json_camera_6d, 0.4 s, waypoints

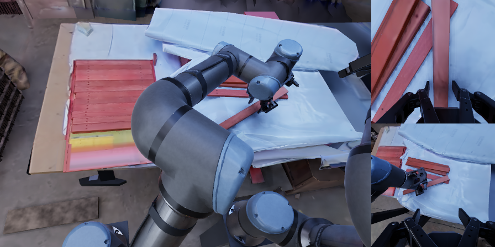R 494 -149 676, -39 26 89, 90 -12 42, 88. L 289 -71 921, -4 47 88, 55 75 -37, 54. Camera 870, 11 -54 -83
{"right": {"position": [0.494, -0.149, 0.676], "rotation": [-0.215, -0.959, 0.186, 0.897, -0.118, 0.425], "gripper": 0.088}, "left": {"position": [0.289, -0.071, 0.921], "rotation": [0.834, -0.472, 0.287, 0.550, 0.749, -0.369], "gripper": 0.054}}

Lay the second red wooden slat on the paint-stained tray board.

{"right": {"position": [0.494, -0.149, 0.676], "rotation": [-0.214, -0.959, 0.186, 0.897, -0.118, 0.425], "gripper": 0.088}, "left": {"position": [0.289, -0.069, 0.925], "rotation": [0.835, -0.470, 0.285, 0.549, 0.749, -0.370], "gripper": 0.014}}
